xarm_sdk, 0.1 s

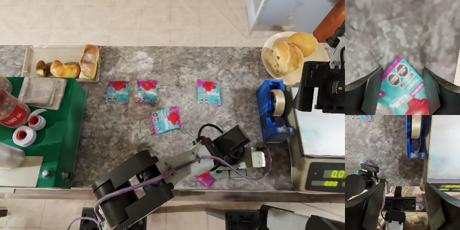R 280 -277 325, 48 1 -87, -2 -100 -2, 65. L 189 -139 18, -1 -55 -84, -100 1 0, 63. Camera 60 40 800, 36 1 -93, 1 -100 -1
right.set_servo_cartesian([279.7, -277.0, 324.8, -178.5, -29.0, -2.0])
right.set_gripper_position(638)
left.set_servo_cartesian([189.1, -138.5, 17.8, 179.8, -33.3, -90.4])
left.set_gripper_position(618)

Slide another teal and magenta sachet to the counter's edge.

right.set_servo_cartesian([279.8, -277.0, 324.9, -178.5, -29.0, -2.0])
right.set_gripper_position(635)
left.set_servo_cartesian([180.8, -91.0, 18.7, 179.6, -31.8, -87.3])
left.set_gripper_position(626)
